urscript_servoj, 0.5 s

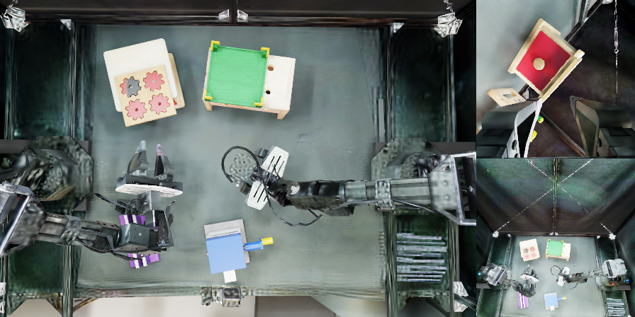R joints 6 11 32 -46 29 70, 21 -43 42, 30 43 -85, -89 44 -8, 64. L joints -25 17 32 52 97 84, 66 187 135, 94 15 -29, 12 66 74, 36. Camera -2 2 884, 6 -2 -100, 0 -100 2
servoj([0.1074, 0.1845, 0.5626, -0.7976, 0.5013, 1.2178]) # right
rq_move(0) # right
servoj([-0.4354, 0.2999, 0.5583, 0.9157, 1.6995, 1.4628]) # left
rq_move(111) # left

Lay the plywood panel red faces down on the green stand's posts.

servoj([-0.4450, 0.3627, 0.6009, 0.9824, 1.7276, 1.6433]) # left
rq_move(91) # left
